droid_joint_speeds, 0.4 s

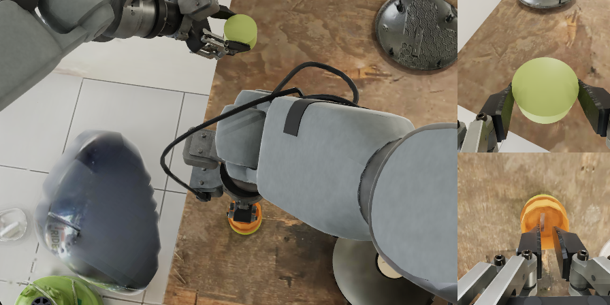R joints -118 -73 51 102 79 -23 -27, 423 -156 75, 0 0 -100, 100 -2 0, 15. L joints -8 -77 51 -46 -52 20 36, 708 -113 107, 31 -70 -64, -92 -40 0, 55. Camera 202 -161 960, 33 4 -94, 13 -99 0

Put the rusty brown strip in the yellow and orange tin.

[0.07, 0.00, 0.00, 0.02, 0.00, -0.02, -0.06, 0.74, 0.00, 0.00, 0.00, 0.00, 0.00, 0.00, 0.00, 0.57]
